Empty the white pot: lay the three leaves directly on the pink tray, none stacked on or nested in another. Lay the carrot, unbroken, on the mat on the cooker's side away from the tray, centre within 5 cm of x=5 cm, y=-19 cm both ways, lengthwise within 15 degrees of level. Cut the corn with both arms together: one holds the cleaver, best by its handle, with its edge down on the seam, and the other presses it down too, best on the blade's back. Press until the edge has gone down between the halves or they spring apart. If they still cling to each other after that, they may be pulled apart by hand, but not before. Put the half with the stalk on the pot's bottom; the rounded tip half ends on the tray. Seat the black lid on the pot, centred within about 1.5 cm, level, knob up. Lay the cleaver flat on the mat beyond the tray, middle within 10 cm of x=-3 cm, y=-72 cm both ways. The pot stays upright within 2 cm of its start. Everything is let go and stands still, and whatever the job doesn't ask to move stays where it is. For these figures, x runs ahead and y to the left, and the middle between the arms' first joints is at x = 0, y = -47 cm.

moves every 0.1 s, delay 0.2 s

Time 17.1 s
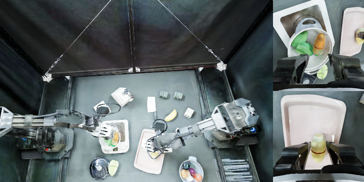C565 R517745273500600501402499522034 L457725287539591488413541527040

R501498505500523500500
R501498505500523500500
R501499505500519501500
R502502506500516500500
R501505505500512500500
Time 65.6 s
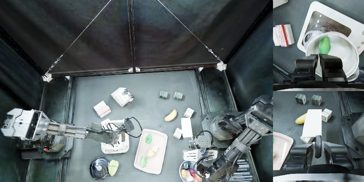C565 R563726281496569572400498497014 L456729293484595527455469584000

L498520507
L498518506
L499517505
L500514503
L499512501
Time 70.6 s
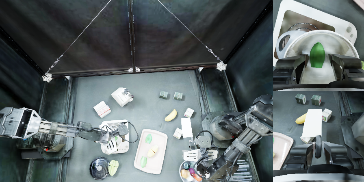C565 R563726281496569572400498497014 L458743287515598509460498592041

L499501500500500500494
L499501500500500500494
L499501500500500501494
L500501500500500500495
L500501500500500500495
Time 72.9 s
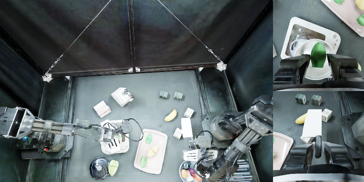C565 R563726281496569572400498497014 L465723285514599509460497592033

L514494501
L514494502
L513494501
L510494502
L507495502
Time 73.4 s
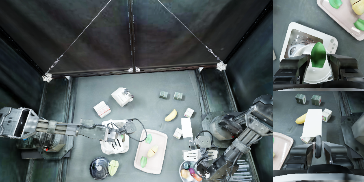C565 R563726281496569572400498497014 L469722285514599509460497592033

L505495502
L505496502
L505496502
L505496502
L504496501
L502497501
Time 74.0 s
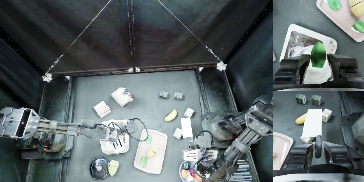C565 R563726281496569572400498497014 L470722285514599509460498592033

hold
hold
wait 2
L510502492
L521503484
L529505477
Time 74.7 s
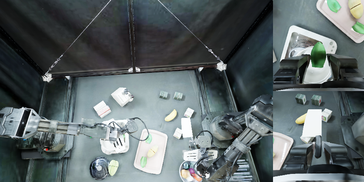C565 R563726281496569572400498497014 L471721286515598509460498592033

L532505471
L531505471
L531505471
L532505472
L532504471
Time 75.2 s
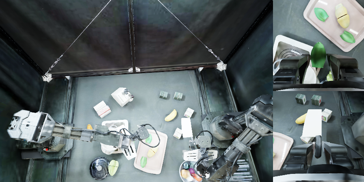C565 R563726281496569572400498497014 L484723278514599509460498592033

L533505471
L532506471
L527505474
L522505478500498500500
L519506480499496500500
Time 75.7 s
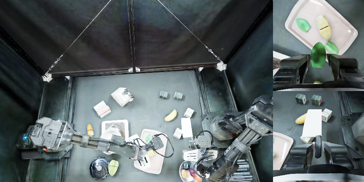C565 R563726281496569572400498497014 L498727268514599509460498592033

L515507483498489501500
L513507484497484501500
L511506486497481502500
L510507487497480502500
L508508487497480502500
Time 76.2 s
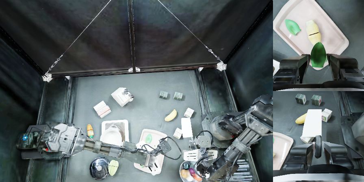C565 R563726281496569572400498497014 L507731262511599508446499584033

L507508487496480502500
L506509488496480502500
L506509489496480501500
L506510491497480502500
L507509491497480502500
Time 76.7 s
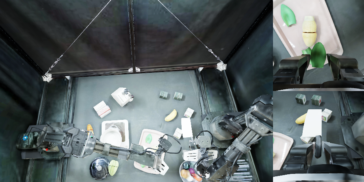C565 R563726281496569572400498497014 L511737258504600505422500562033

L507509492496479502500
L506509494496479501500
L505509496497484501500
L505511498498488501500
L504511499499493500500
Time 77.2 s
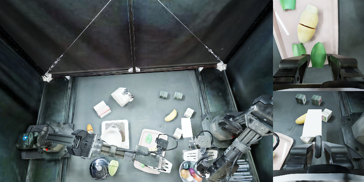C565 R563726281496569572400498497014 L513744254500600501407499536033

L502512499499497499500
L501506500499499499514
L499502500500499500507
L497500501
L498499501
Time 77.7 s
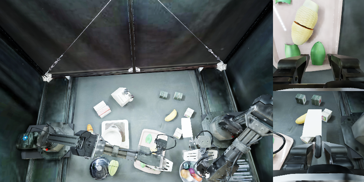C565 R563726281496569572400498497014 L515749254500600499404500529040

L498498501
L498498501
L498497501
L499485501
L500472500
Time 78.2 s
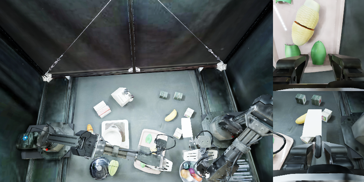C565 R563726281496569572400498497014 L514750254499600499404499528040

L501464502501505495495
L503459504503511490495
R496497498502496493490 L501460505504516487494
R493495495504493486490 L499464505505517487494
R490493492505491483490 L497465504506518486494
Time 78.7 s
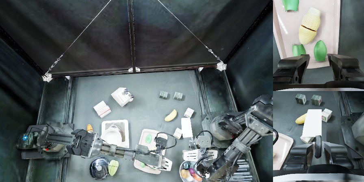C565 R563726281497569572400500496014 L514742256502600502406501535035

R489491492506491482490 L496466502506519487494
R488491493506491482490 L497466502506520487494
R488491494506491482490 L497467503506520487494
R487491494506491482490 L497467504506519486494
R487490494506491483490 L497468503506519486494
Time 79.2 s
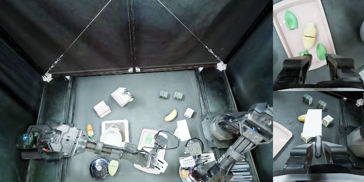C565 R560723278502562578406527481014 L512730261521597509420512558025

R487490494506491483490 L498470504506519487494
R487490493506491483490 L498473504506519487494
R487491493506491483490 L499480503505519487494
R487491493506491483490 L501485503505518488494
R487492493506491483490 L502489504506518488495
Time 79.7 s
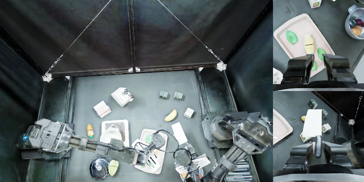C565 R556720274506552585422555472014 L511719264541591509442518579015

R486493493506490483490 L502490506506518487500
R484493490505491484490 L503490507506518487500
R481493488505491485490 L503490507506518487500
R478495484505491485490 L503491506506518487500
R474497481505490485490 L503492506505517487500
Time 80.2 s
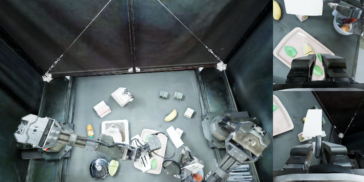C565 R550718271506541591446578468014 L511716266557582503469517594008

R473498480505490484490 L504493506505517487500
R472499479505489484490 L504494506505517487500
R472499479505489484490 L504494506504517487500
R472499478505489484490 L503494506504517487500
R473499479505489485490 L503495505503515487500
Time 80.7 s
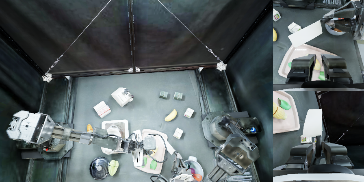C565 R540718263501530595476593471014 L512714269570571493500509600008

R475498480505490487490 L503496505502513488500
R481496485503493491490 L502497503499508492500
R484498490503494492490 L503500502497503495495
R485499493502493492490 L503503502497501497495
R486500494502494493490 L503505502498501498500
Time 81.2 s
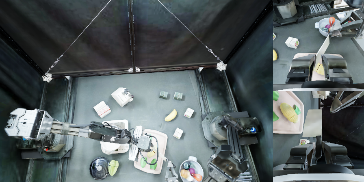C565 R531719256494522597503598478014 L512713272577561481524498597006

R490501498501495495490 L503508502
R493501501500497498490 L503512502
R495500504499497499490 L502515501
R496501506500498498490 L502516500
R496501507500498498490 L502516500
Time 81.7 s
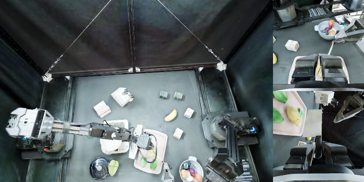C565 R527722255490519598515597483014 L513713272579557479526499596000

R496500507 L501514500
R497499505 L501511500
R497497504 L501509500
R497496504 L500509500
R497496504 L500508500
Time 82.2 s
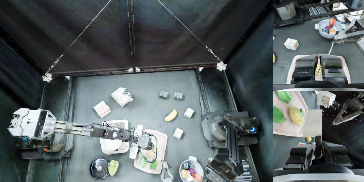C565 R526724256487519597519597484014 L514716272579557479526500597000

R497496504 L500508500
R498496503 L500506500
R499495501 L500504499
R499496500
R500496500
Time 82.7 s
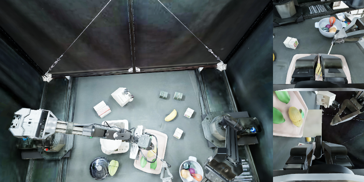C565 R526724257488518598519597484014 L514718273579558479525500597000

R500496500
R500497500
hold
hold
hold
